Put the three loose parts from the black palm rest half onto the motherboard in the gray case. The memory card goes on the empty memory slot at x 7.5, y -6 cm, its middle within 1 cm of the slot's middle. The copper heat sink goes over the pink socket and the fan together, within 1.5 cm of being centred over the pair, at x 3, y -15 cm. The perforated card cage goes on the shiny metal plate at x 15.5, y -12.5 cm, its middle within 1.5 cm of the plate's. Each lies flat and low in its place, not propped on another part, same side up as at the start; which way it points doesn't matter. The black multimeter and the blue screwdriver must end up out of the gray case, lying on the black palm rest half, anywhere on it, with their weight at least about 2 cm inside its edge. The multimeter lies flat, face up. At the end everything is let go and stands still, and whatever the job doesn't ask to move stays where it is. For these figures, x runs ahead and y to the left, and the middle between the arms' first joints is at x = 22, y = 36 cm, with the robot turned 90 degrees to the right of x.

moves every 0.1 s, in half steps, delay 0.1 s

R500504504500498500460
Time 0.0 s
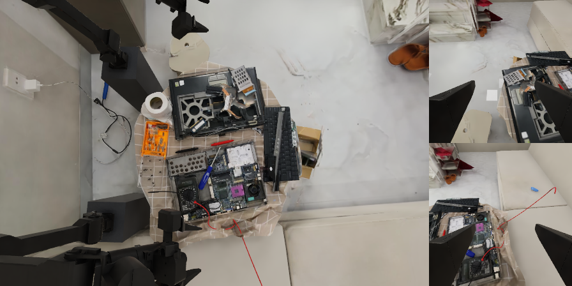C581 R493638207579561497497498400087 L497644361576565499497502400086

R500510508500494502460
R502534528500480506467
R504554546498470510489
R507578568496454514507
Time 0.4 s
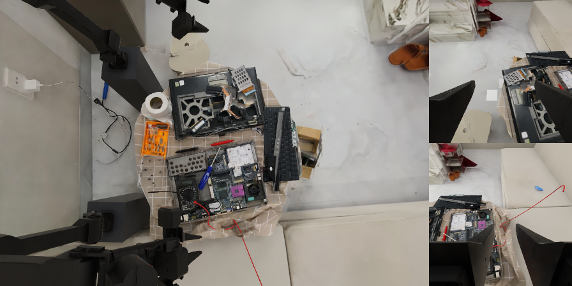C581 R493644212577564506509498400040 L497644361576565499497502400086

R507592580494446516500
R507600588494440516500
R507602586492440516500
R507602586490442516500
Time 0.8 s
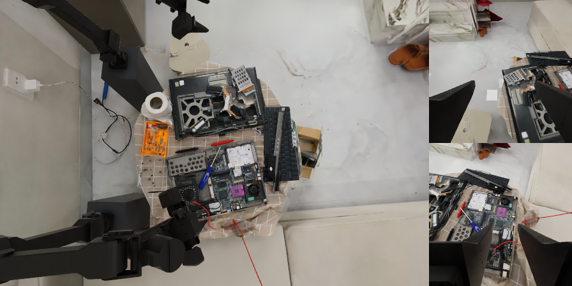C581 R494664229562572531546498411036 L497644361576565499497502400086

R507600586488440514500
R507600586486440512500
R507598584486442512500
R505582570488452508500
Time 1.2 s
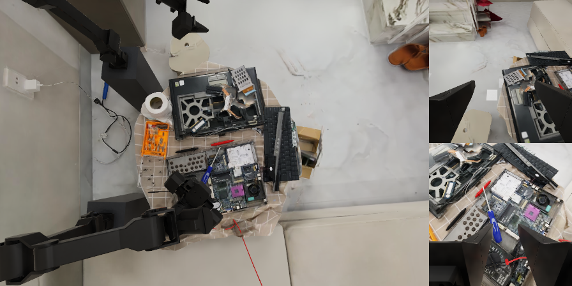C581 R495685247538581545579498438036 L497644361576565499497502400086

R504564558490460506500
R504538534494476504500
R504518518496488500500
R502504506
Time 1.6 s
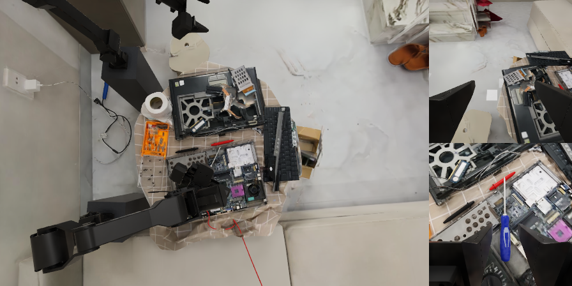C581 R495694255526584548589499455036 L497644361576565499497502400086

hold
hold
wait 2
R504514506
R510530510
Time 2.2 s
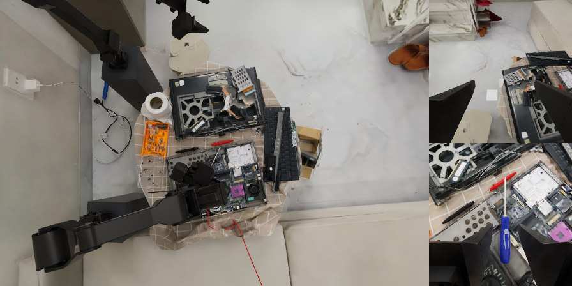C581 R495695255526584548589498455036 L497644361576565499497502400086

R510542512
R508546514500498502500
R506540512
R504532508
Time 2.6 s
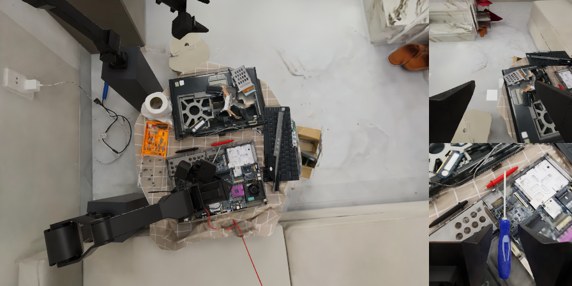C581 R497704258525584548590498456036 L497644361576565499497502400086

R502518506
R502512502
R500506502500500500464
R500502502500500500464
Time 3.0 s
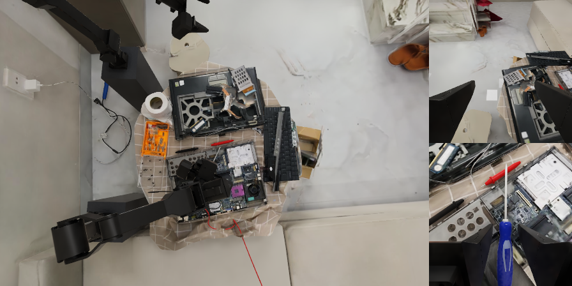C581 R497706258525584548590498456022 L497644361576565499497502400086

R498502502500500500479
R500500500500502500486
R500502500500500500486
R500500500500500500486
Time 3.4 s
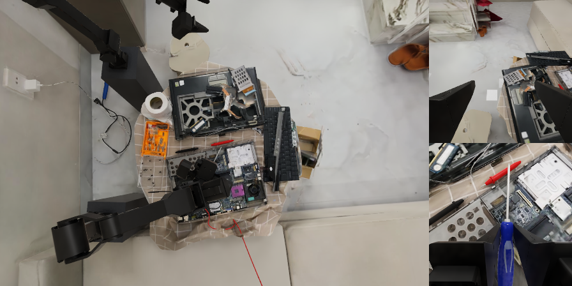C581 R497706259525584548590498456015 L497644361576565499497502400086

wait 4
R500494500
R500490500
R500468500
R500448500
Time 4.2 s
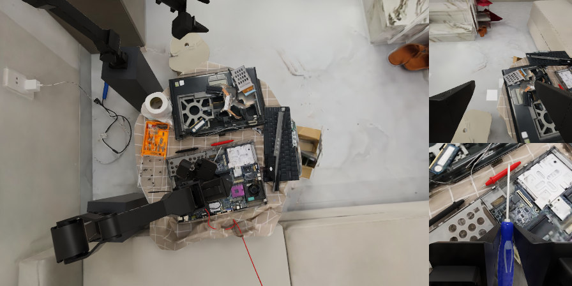C581 R497704259525584548590499456015 L497644361576565499497502400086

R498436510500504500490
R494434520498508502490
R488458554496520504490
R485480582496532506490
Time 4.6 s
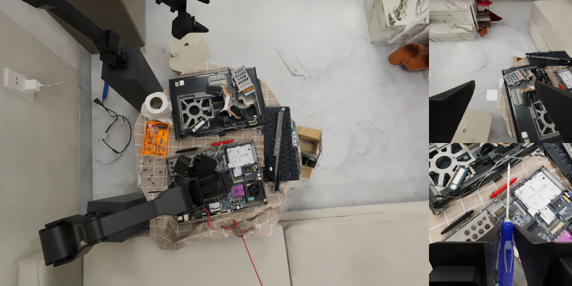C581 R497694262526585546588498452015 L497644361576565499497502400086

R479502608494542508490
R477508622494548510490
R475516626494550512490
R477516628496550512490
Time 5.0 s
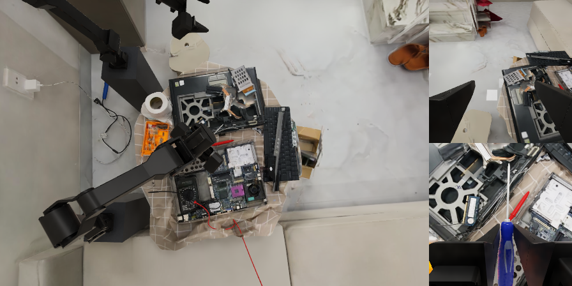C581 R492695287534589529568498426015 L497644361576565499497502400086

R477516622494550514490
R477516624494548514490
R481516604496540512490
R481516586498532510490
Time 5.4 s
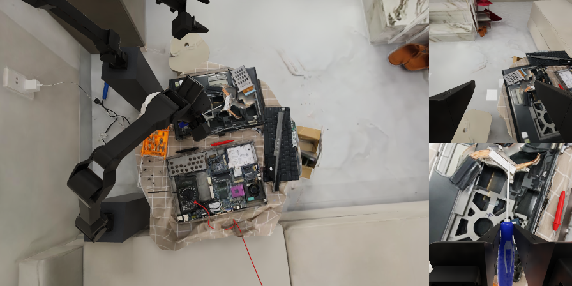C581 R488699308534593515544499410015 L497644361576565499497502400086

R492510548500520506490
R496504526500512502490
R498502508
hold
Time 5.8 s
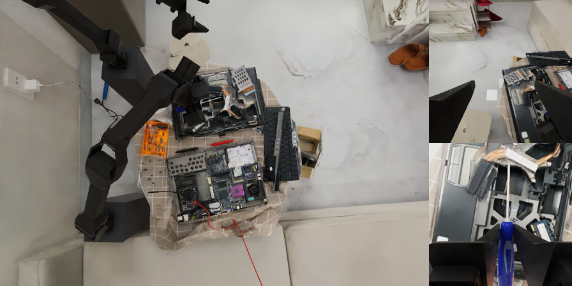C581 R487701317533594509531498405015 L497644361576565499497502400086

hold
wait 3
R496508500
R492516500
R494518500
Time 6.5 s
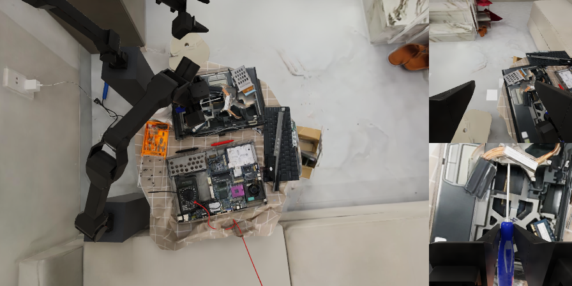C581 R486703317533594509531498405015 L497644361576565499497502400086

R498520500502500498490
R500514500
R500508502
R500504502500500500521
